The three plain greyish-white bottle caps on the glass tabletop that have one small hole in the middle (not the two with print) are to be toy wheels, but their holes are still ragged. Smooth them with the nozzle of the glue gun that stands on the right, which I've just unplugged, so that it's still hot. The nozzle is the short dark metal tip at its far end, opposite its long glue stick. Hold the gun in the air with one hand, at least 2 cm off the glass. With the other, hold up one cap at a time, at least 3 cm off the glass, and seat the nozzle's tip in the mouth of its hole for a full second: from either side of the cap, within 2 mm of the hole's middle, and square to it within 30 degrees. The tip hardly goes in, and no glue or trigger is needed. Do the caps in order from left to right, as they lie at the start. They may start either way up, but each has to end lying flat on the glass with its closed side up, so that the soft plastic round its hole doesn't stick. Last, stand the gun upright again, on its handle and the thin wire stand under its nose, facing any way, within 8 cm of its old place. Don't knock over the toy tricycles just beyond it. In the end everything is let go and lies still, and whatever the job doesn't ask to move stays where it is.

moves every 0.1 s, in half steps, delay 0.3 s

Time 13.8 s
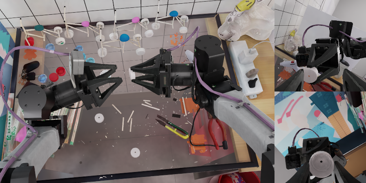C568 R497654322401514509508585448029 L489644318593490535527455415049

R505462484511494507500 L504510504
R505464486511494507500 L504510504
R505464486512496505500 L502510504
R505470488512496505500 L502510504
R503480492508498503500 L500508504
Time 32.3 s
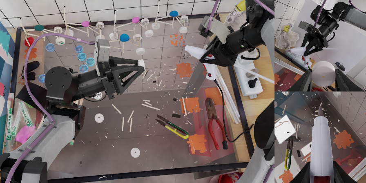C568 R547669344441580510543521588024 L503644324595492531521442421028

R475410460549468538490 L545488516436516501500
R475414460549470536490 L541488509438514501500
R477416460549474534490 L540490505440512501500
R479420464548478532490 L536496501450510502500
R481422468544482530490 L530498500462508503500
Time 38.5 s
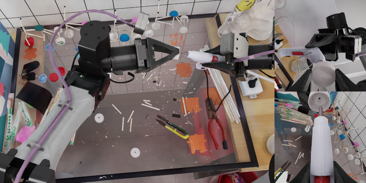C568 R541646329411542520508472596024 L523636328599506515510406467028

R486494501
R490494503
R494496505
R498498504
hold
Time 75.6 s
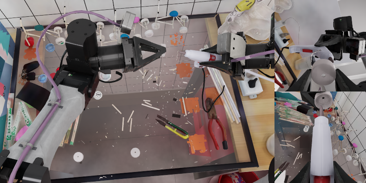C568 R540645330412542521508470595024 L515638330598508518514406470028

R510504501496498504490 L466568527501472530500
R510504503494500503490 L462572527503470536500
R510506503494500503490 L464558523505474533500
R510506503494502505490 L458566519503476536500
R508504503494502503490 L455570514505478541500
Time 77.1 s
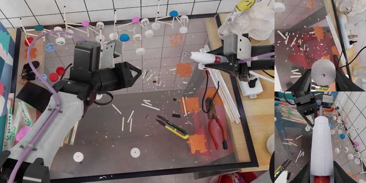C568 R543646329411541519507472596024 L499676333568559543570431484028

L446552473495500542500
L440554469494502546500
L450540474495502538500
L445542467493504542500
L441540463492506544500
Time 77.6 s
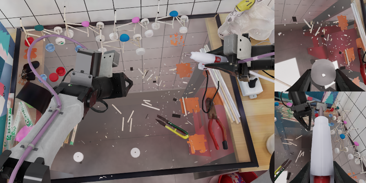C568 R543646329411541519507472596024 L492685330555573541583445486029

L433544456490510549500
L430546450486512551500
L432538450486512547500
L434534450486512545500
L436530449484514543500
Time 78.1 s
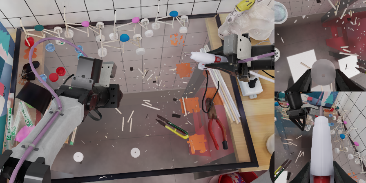C568 R543646329411541519507472596024 L483695323536587535593468484028

L440524453485514541500
L445524457487512537500
L449528460487512533500
L461540467490508525500
L470542477492506519500
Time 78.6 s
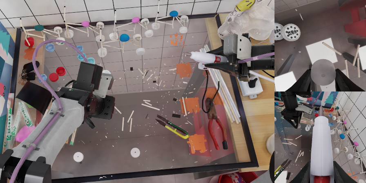C568 R543646329411541519507471596024 L474702315518595525597488478028

L477538486495502514500
L484536497497502510500
L488536499497500508500
L488534499497500508500
L488532499497500508500
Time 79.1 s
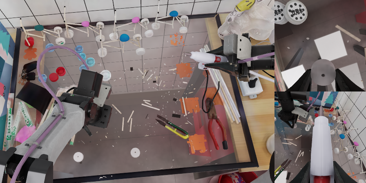C568 R543646329411541519507471596024 L470707310509597520597496474029

L490524499498500506500
L490524499498500506500
L490526497496498506500
L488526495496498506500
L489524493496498506500
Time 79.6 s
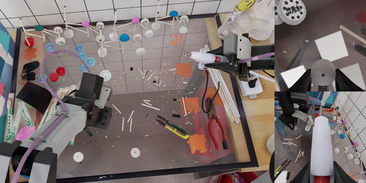C568 R543646329411541519507471596024 L469712311509597521596497473028

L489520493496498506500
L490516495496498506500
L490514495496498506500
L489514493496498506500
L489512493493498507500
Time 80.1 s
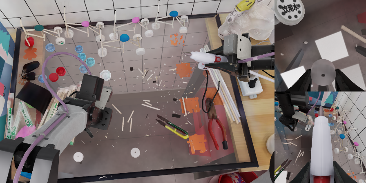C568 R543646329411541519507471596024 L469714311509597521596497473028

L489512493493498507500
L491510493494498505500
L494504498
L496500500
hold
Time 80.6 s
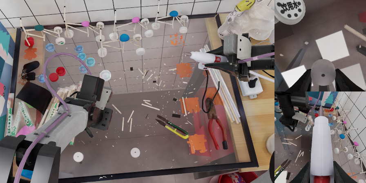C568 R543646329411541519507471596024 L469715311507598521596498474029

L498500500498500502514
L498500498500500502505
L500496500500500500512
L500494500500500500506
L502482500500500498506
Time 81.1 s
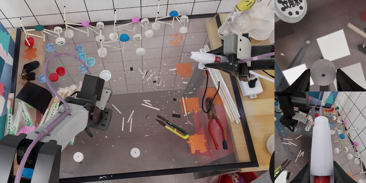C568 R543646329411541519507471596024 L468716311506598520597500474035

L502468500
L515452493502504498500
L529436484506506497500
L549434468506508497500
L562440455506510497500
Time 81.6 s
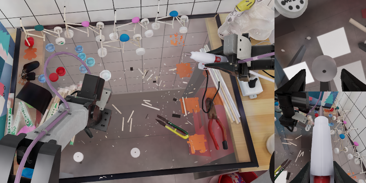C568 R543646329411541519507471596024 L468715309505598517597500474044

L558456451504508496500
L555468442502506498500
L551474436500506498500
L554476434500506498500
L556476434500504498500
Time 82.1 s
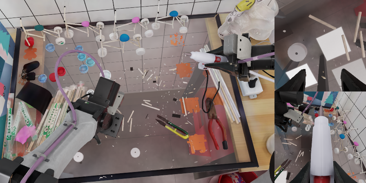C568 R543646329411541519507471596024 L477706304507598519594500466044

L551478440502502498500
L545482446502500498500
L529486460
L521492468502496498500
L516496473
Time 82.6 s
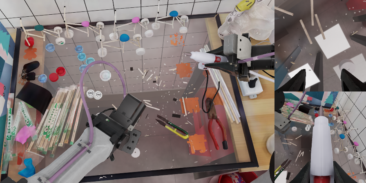C568 R543646329411541519507471596024 L491702291508598517590500457044

L516498475
L516496479
L513496483504498496500
L511496487
L509498487
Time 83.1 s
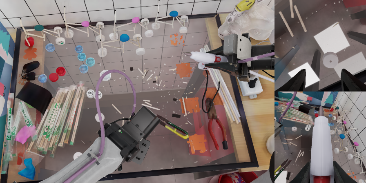C568 R543646329411541519507471596024 L496702286508598517590500456044

L511500489504496496500
L513500489504496496500
L508498495504496494500
L506498499504498494500
L502498500504498496500
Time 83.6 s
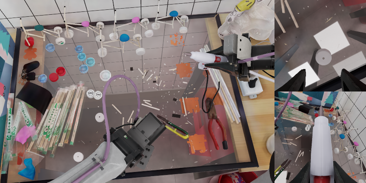C568 R543646329411541519507471596024 L498702282507598517590501456044

L502496500504498496500
L502496500504498496500
L504496500504498496500
L504496500
L504494502
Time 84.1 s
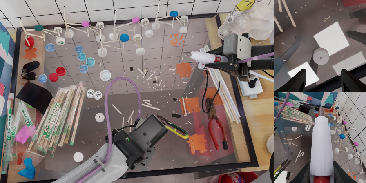C568 R543646329411541519507471596024 L499703282507598517590501457044

L502494502
hold
hold
hold
hold
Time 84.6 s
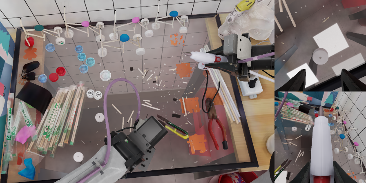C568 R543646329411541519507471596024 L499702281508598518591500457044

L498508500
L498516500
L496534500
L498542502
L498542504
L500540506
L501534506
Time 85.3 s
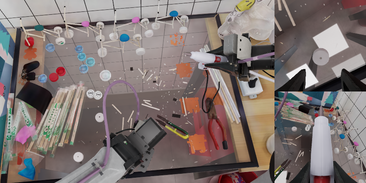C568 R543646329411541519507471596024 L499704281509598519591500458044

L501532506
L501530506
L500524504
L500522504
L498524502
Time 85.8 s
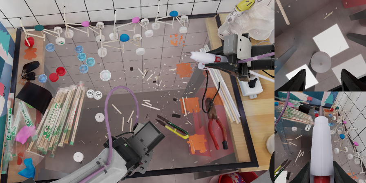C568 R543646329411541519507471596024 L499710281509598519591500458044

L498526502
L496524500
L496520502
L496516502
L496514502
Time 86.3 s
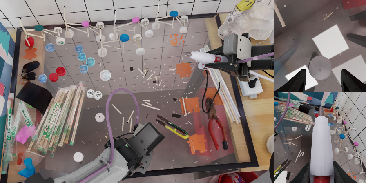C568 R543646329411541519507471596024 L499713281510598520591500458044

L494512500
L494512500
L494512500
L494510500
L496506500
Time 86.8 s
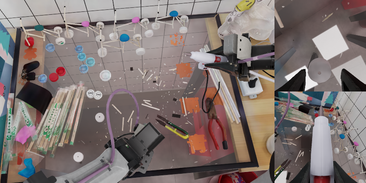C568 R543646329411541519507471596024 L499714282510598520591499458044

hold
hold
hold
L500500498498500498489
L500500498498500498489
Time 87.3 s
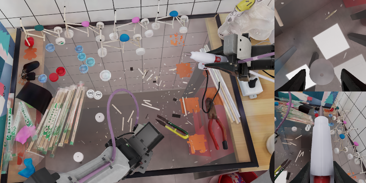C568 R543646329411541519507471596024 L498715282508598519590500457044

L502500498498500498493
hold
L504500498
hold
L502500498500500500494
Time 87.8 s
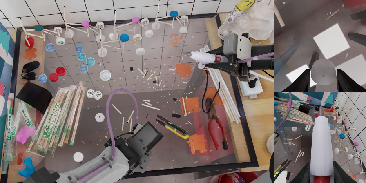C568 R543646329411541519507471596024 L498715282508598519591500458033

L500500500500500500494
hold
hold
hold
hold
L500500500500500500494
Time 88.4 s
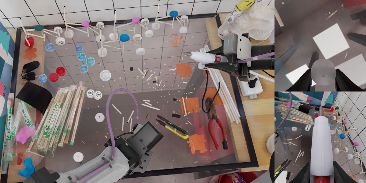C568 R543646329411541519507471596024 L498715282509598518591500457028

L500500500500500500494
L500500500500500500495
L500500500500500500505
hold
L500494500
L500486500
L504468502500500498500
L509450507500498494500
L524438520501494484500
L540432531502488474500
L553438543499482462500
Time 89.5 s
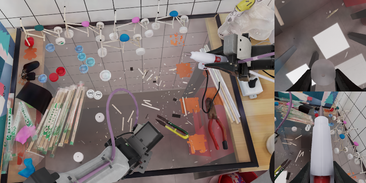C568 R543646329411541519507471596024 L498715281508598518590500457028

L560444545498478456500
L568442552498478450500
L575436558501478444500
L579428565501478442500
L579424569501480440500
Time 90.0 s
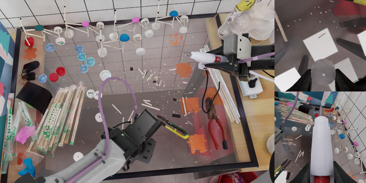C568 R543646329411541519507471596024 L504706287522596518593485465028

L564438553502486454500
L558436551502488454500
L556432553502490454500
L548436550501492460500
L549424556504492456500
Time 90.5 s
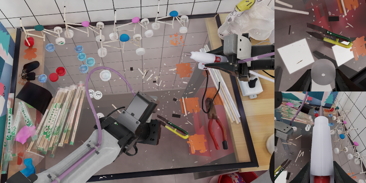C568 R543646329411541519507471596024 L513698297545587522589461476028

L551416558504494452500
L544424550504494456500
L542416554506496454500
L540408553506498452500
L536410551506500456500
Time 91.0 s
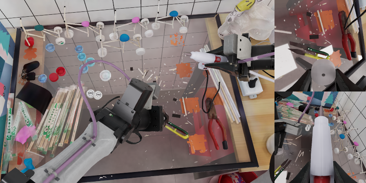C568 R543646329411541519507471596024 L519689305562574524578440483028

L532400553508502454500
L530394551510504453500
L526400546510504455500
L520392546510508455500
L516386544512510455500
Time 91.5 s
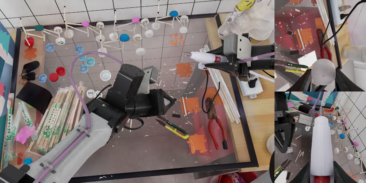C568 R543646329411541519507471596024 L523677313576559527564424485028

L513388539512510457500
L507382535516514457500
L501380530516516457500
L500390526515516461500
R498500500 L494392520517518463500
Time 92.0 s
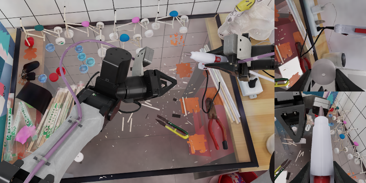C568 R543646329411541519507471596024 L523663321588539527545412483028

L495400512517520467500
R498500500 L493406509516518471500
R498498502 L496422506516516477500
R496498502 L500430502516514481500
R496498502 L502436502513514483500
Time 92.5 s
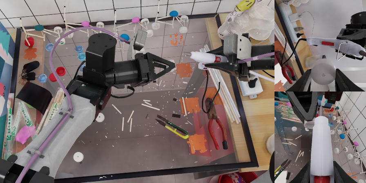C568 R543646329411541519507471596024 L521649326595520523526406477028

R494498501 L502440502513512485500
R494498500 L500444504513510487500
R492498497498502500490 L506452500513508491500
R490498497 L512458501513506493500
R488498495 L516464501511506493500
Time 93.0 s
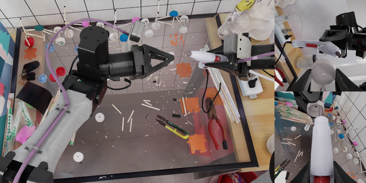C568 R543646330411541520508471595024 L520642327598511518516405473028

R487496493 L518468500511504493500
R489494493 L518472500510504495500
R489492491 L516470499510504495500
R491492491 L512472501510504495500
R491492491 L510472503510502495500
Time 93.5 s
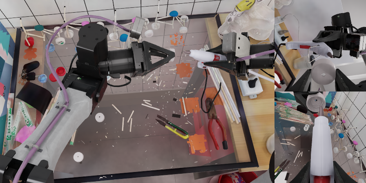C568 R543647331411541520509472596024 L521640328598509517514405472028

R493492491 L510472503510502495500
R493492489 L508470501510502497500
R493494491 L508474501510502497500
R497496494 L504484500506502499500
R498500498 L502494498
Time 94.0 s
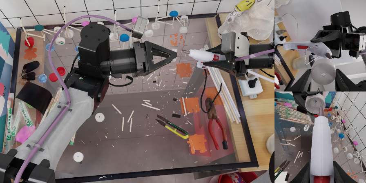C568 R542646330411541520509472596024 L522639327598508516513405471028

hold
hold
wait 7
R498502502
R494502503
R490502505
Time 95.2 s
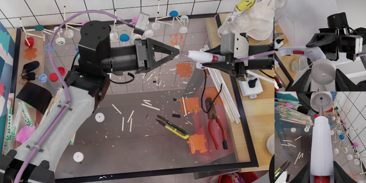C568 R541645329411541520508472596024 L523636327599506516511406467028

R486500505
R490498503
R490496503
R490492503
R490494501
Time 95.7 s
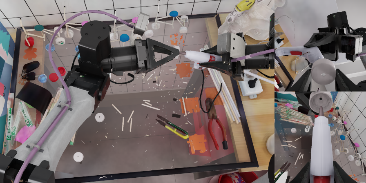C568 R539646330411542519508473596024 L523636327599507516511406468028

R492492501
R496494502
R500494502
R500494502
R500494502
